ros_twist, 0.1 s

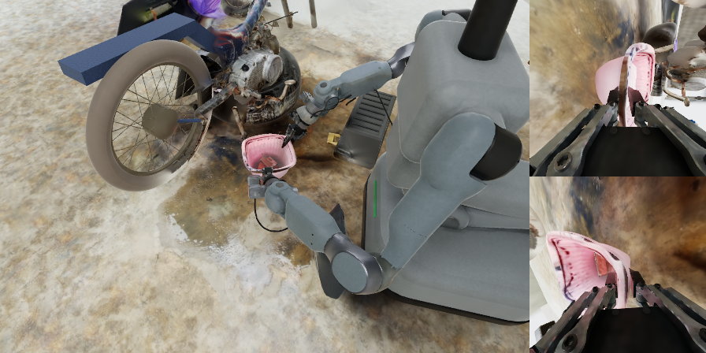R 408 -260 124, 45 29 -84, -71 -46 -54, 19. L 466 -81 157, 33 -75 -57, 16 -56 82, 15. Camera 304 670 1151, 12 -58 -80, -98 -21 0

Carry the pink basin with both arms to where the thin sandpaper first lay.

right_twist: {linear: {x: 0.089, y: 0.106, z: 0.008}, angular: {x: 0.00, y: 0.02, z: 0.08}}
right_gripper: {position: 0.000}
left_twist: {linear: {x: 0.077, y: 0.109, z: 0.007}, angular: {x: 0.02, y: -0.03, z: 0.08}}
left_gripper: {position: 0.000}
